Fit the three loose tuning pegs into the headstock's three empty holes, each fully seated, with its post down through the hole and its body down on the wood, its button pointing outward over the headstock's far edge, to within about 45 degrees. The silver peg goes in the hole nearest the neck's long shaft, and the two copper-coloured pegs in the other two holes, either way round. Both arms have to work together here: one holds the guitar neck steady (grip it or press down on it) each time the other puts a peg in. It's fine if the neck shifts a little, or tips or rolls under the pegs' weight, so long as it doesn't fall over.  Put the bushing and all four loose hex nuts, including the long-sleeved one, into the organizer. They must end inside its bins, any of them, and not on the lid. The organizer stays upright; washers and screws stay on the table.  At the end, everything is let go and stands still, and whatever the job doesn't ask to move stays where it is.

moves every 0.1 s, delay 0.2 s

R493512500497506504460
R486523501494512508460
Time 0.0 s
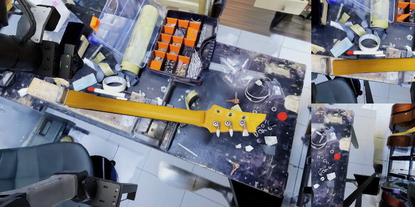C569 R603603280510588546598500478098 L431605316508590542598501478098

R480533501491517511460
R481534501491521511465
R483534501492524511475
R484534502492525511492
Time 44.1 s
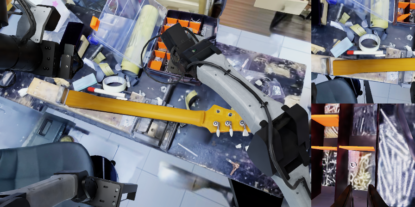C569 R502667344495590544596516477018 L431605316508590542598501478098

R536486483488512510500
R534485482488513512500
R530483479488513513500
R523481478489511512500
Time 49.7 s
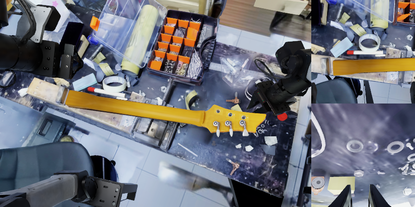C569 R553675303457589482537500407020 L431605316508590542598501478098

R494513500
R493514500
R492515498
R492514498
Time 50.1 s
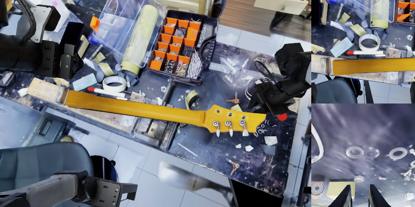C569 R553677303457589484537500407020 L431605316508590542598501478098

R494512499
R495510500
R496510499
R496510499
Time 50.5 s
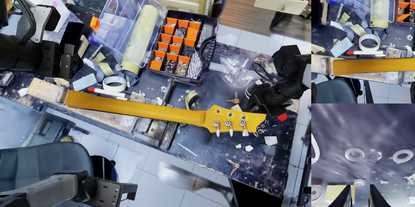C569 R552678303457589484537501407020 L431605316508590542598501478098

R496510498
R496509498
R498506498
R500502500
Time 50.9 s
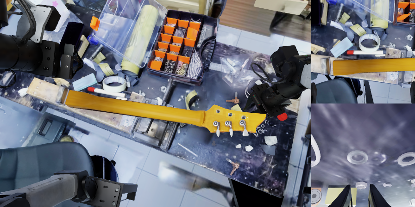C569 R551679303458589484537501407020 L431605316508590542598501478098

hold
R501502500
R501503500
R500503500
R500503500
R500503500
R500503500
R500503500
R500503500
R500503500
R500503500
R500503500500499500486
R500503500500499500486
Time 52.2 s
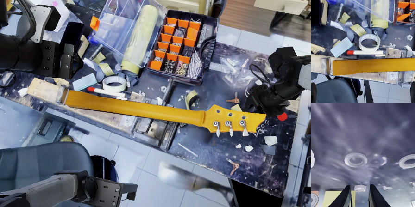C569 R550680303458589483537500407020 L431605316508590542598501478098

R500502501500499500494
R500502501
R500503502
R500502502
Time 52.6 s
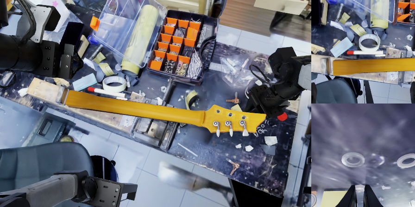C569 R550680302458589482537499407010 L431605316508590542598501478098

R500503502
R500503502
R500502502
R500502502
R500502502
R500503501
R500503502
R500503502
R507489505
R513475508500500500490
R508466518505496497490
R500459525510491495490
R492460529513488493490
R486464529513486492490
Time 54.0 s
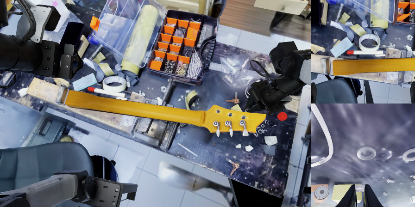C569 R551678305459590483538500408010 L431605316508590542598501478098

R487475519509488493490
R487479519509488492490
R488479520510488491490
R492480518509490493490
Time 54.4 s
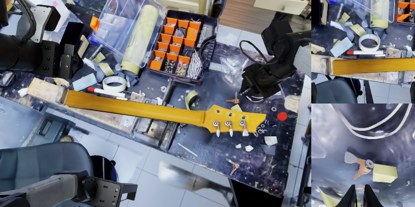C569 R546668316467594493550511414010 L431605316508590542598501478098

R486478521512488493490
R483479522513487492490
R478479528516485490490
R473479530518484490490
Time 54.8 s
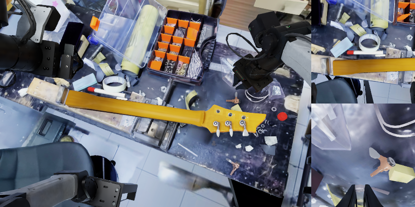C569 R541665322474596499559515421010 L431605316508590542598501478098

R472480529518484489490
R472482529519484489490
R471484530520484489490
R469486530520484489490
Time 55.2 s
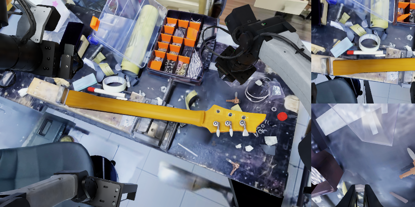C569 R530663330482598510572520434010 L431605316508590542598501478098

R466487530521484489490
R465487530522484490490
R477486523517489492490
R476486524518489493490
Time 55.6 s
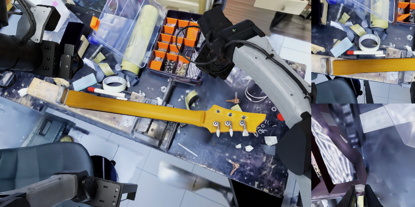C569 R518664336489597522584521451010 L431605316508590542598501478098

R473486526519489493490
R478485523517491494490
R475486522516491495490
R474486519516491495490
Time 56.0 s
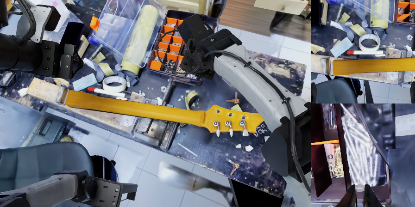C569 R511666339492595531590520462010 L431605316508590542598501478098

R478490521515492496490
R483494520513494497490
R493497520511497499490
R499496521509499500490
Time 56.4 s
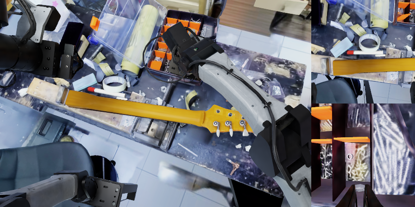C569 R501669341494591540595517474010 L431605316508590542598501478098

R502494519508500501490
R502493516507500501490
R502494514506500500490
R502495512505500500490
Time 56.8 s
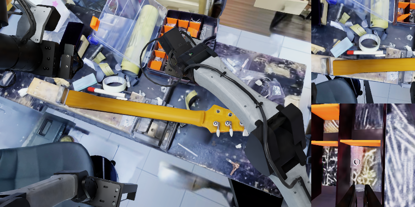C569 R500672343494590543596517476010 L431605316508590542598501478098

R502496512505500500490
R502497512505500500490
R503497512505500500490
R503496512505500500490
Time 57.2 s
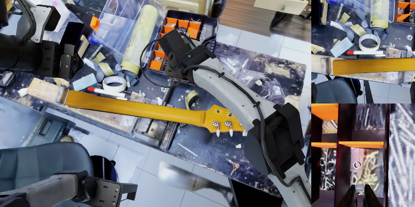C569 R499675344494590544596518476010 L431605316508590542598501478098

R503494511504499500490
R504493509504499500490
R504493508503500500490
R504492508
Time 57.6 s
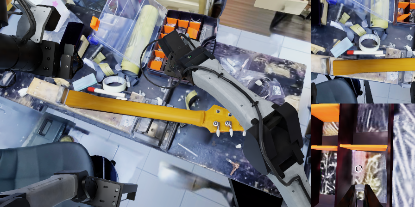C569 R499676345494589545595519477010 L431605316508590542598501478098

R505492506
R504492506
R504492506
R503492505
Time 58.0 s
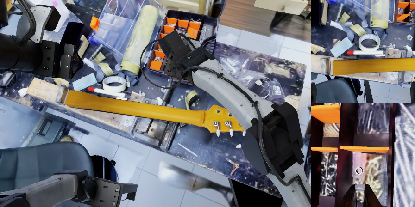C569 R499676346494588546596519477010 L431605316508590542598501478098

R501492504
R499493503
R498494502
R499496501
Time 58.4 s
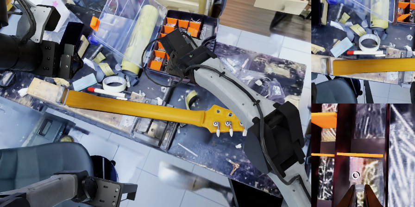C569 R500675347494588547596519477010 L431605316508590542598501478098

hold
hold
R500500499500500499514
R500500499500500499505
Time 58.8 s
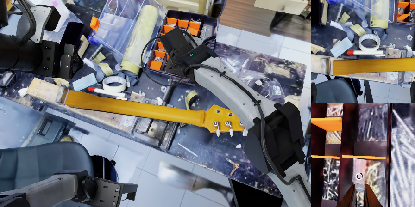C569 R500674348493588548595519477010 L431605316508590542598501478098

R499485495
R497471491500499500500
R497457488
R498445487
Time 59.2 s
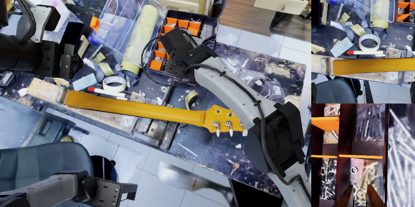C569 R500674347495588547596518477015 L431605316508590542598501478098

R500447482504500501509
R501451476506500501509
R502459465508500499507
R500465463510501499500
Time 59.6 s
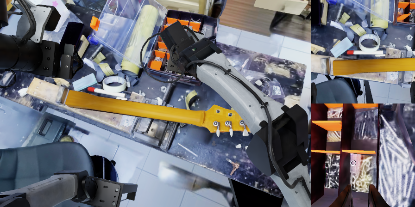C569 R502666344497589545596515477021 L431605316508590542598501478098

R498471469511502500500
R497471470512503501500
R499471469513503501500
R501472467512504500500
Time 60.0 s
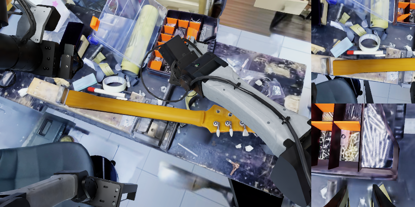C569 R504660330501588548597510479025 L431605316508590542598501478098

R499471465513504500500
R498473465513504501500
R501478464512504500500
R502481462512505500500
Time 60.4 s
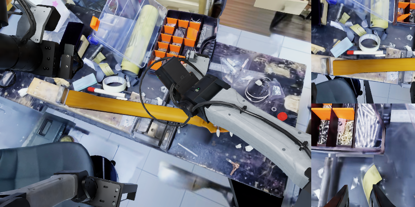C569 R505656318505583555598508480025 L431605316508590542598501478098

R503483462512505500500
R503485462512505500500
R505489462512505500500
R506493461512506500500
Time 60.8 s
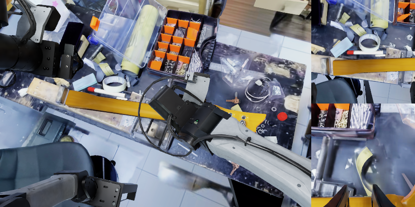C569 R505654305509579561598504480025 L431605316508590542598501478098

R508496463511506500500
R510501464511506500500
R514505465512506500500
R515507468511506500500
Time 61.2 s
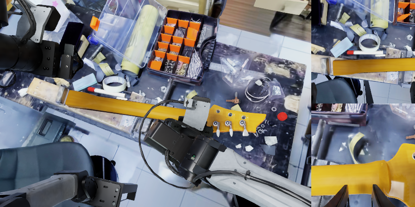C569 R506655292513573567598501480025 L431605316508590542598501478098

R517511471512506500500
R519513474512506500500
R520515476512505500500
R521517480512505501500
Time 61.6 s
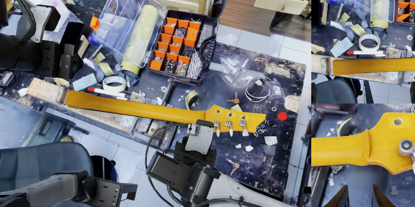C569 R509661282517568571598498479025 L431605316508590542598501478098

R520517484511505501500
R520517487510504501500
R518516489509504500500
R513512493507503500500
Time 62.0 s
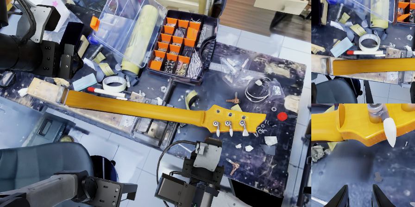C569 R515668275521562576597497476025 L431605316508590542598501478098

R512510498506503500500
R512509501505502500500
R513510502504502498500
R513511502503501498500
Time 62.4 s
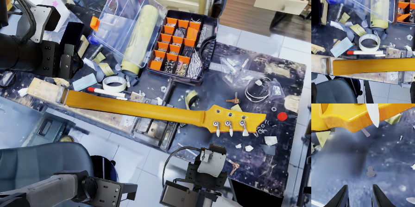C569 R518672273522558579597498474025 L431605316508590542598501478098

R512510502503501497500
R514509503503501497500
R514508504503502497500
R514508503503501497500
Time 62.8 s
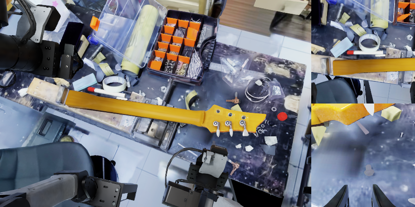C569 R519675273521556580597500474025 L431605316508590542598501478098

R512506502502501497500
R511504500502501496500
R510502500502501496500
R510502500501501496500
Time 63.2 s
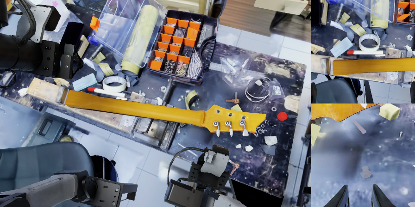C569 R521677274522555581596501474025 L431605316508590542598501478098

R510501500501501497500
R509501500501501497500
R509501500501501497500
R506501500
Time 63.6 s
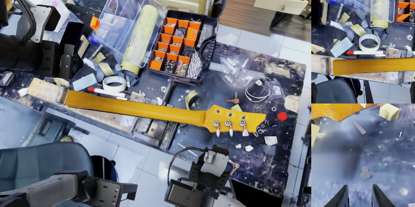C569 R521677274522554581596500473025 L431605316508590542598501478098

R504501500
R502501499
hold
hold
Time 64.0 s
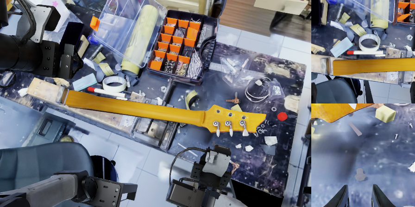C569 R523677274524553581596499473025 L431605316508590542598501478098

hold
R501502502
R501503505
R500503506
R499504507
R498504508
R499505508
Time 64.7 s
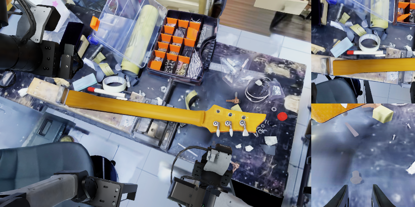C569 R524678275525553581596498472025 L431605316508590542598501478098

R499505509
R498505508
R497505508
R496504507
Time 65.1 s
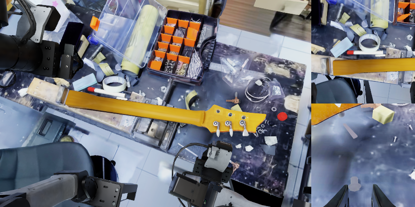C569 R525679277526553581596497471025 L431605316508590542598501478098

R495502504
R495501502
R495501501
R496501500
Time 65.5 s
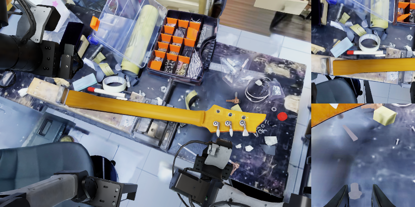C569 R525680279526552581596497471025 L431605316508590542598501478098

R496501500
R497501500
R497502500
R498502500
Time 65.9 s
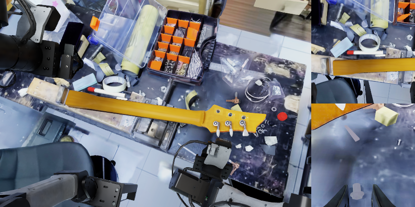C569 R525680280525552582596497472025 L431605316508590542598501478098

R499502499
R499501499
hold
hold
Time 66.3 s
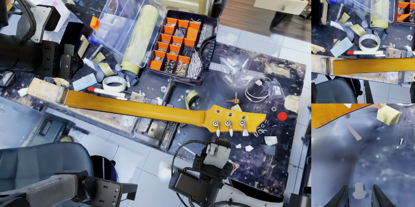C569 R524680280524553581596498473025 L431605316508590542598501478098

R500500500500500500482
R500500500500500500482
R500500500500500500492
hold
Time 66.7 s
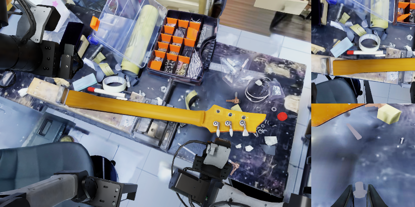C569 R524680280524553581596498473016 L431605316508590542598501478098

hold
hold
R500500500500500500504
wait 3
R495491488
R490483475
R483469482498499502500
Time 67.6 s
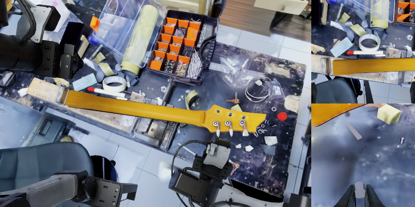C569 R524680280524553581596498472012 L431605316508590542598501478098

R477456494497499506500
R474446513495501508500
R473445523493501508500
R474450530491499506500
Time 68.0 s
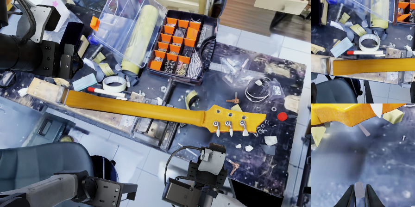C569 R518673275521556580597499475012 L431605316508590542598501478098

R476455533489497504500
R479463534489496504500
R480470534490495504500
R483481529491494502500
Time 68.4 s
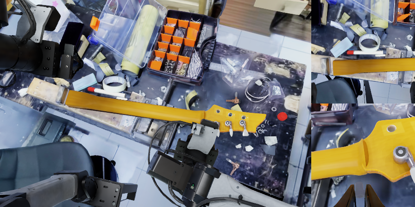C569 R509658286518564575596506472012 L431605316508590542598501478098

R485492531491494501500
R486498535491494501500
R486498537491495503500
R488500539492495504500
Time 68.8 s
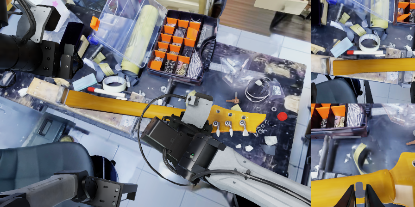C569 R505651298513570570596509473012 L431605316508590542598501478098

R488502540493495505500
R489505538493495505500
R490509539493495505500
R491510539493495506500
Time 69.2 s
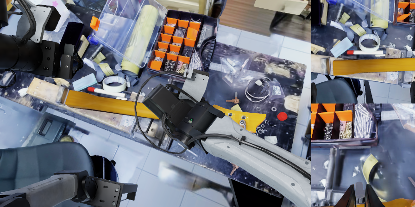C569 R503652311510576564596510474012 L431605316508590542598501478098

R491511538494495506500
R492512539494495506500
R492513539494494506500
R492513537494494506500
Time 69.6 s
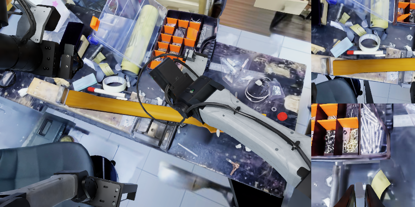C569 R503656324505581558596513474012 L431605316508590542598501478098

R493513538494495506500
R492512538493495506500
R491509533494495505500
R492512523495495504500
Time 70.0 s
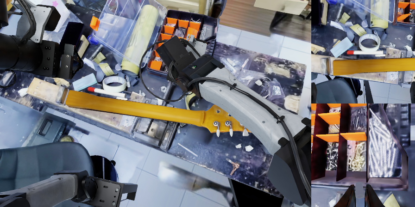C569 R502661337500585553595516475012 L431605316508590542598501478098

R493515512495496502500
R493517506497496501500
R493517505499497501500
R495515504
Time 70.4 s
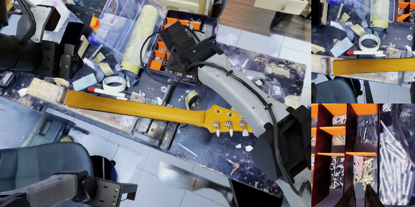C569 R501665345496587549595518476012 L431605316508590542598501478098

R495510505
R495511506
R495512507
R495513507
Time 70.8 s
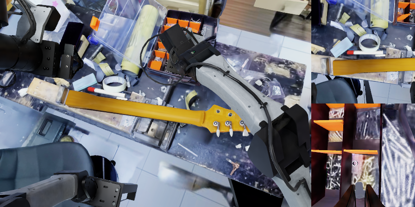C569 R501669345496588547596517477012 L431605316508590542598501478098

R496515507
R496515507
R496512507
R496509507
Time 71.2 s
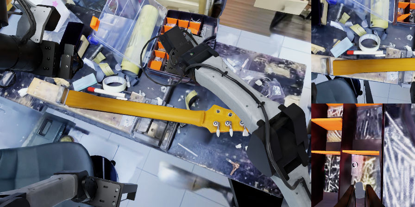C569 R500671346496588548596517477012 L431605316508590542598501478098

R496506506
R495504505
R496504505
R496504505
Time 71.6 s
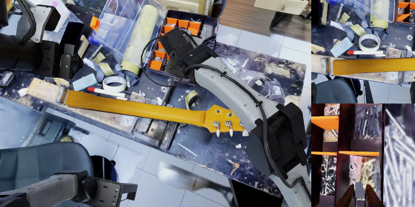C569 R501673346496588547596517477012 L431605316508590542598501478098

R496504504
R498504503
R499502501
R499498501
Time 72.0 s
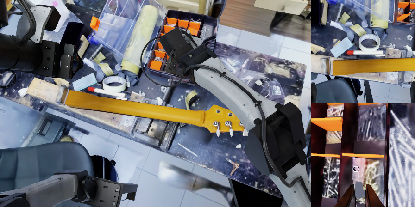C569 R500674347494587548596518478012 L431605316508590542598501478098

R500497501
R500497500
R500497500
R500498500
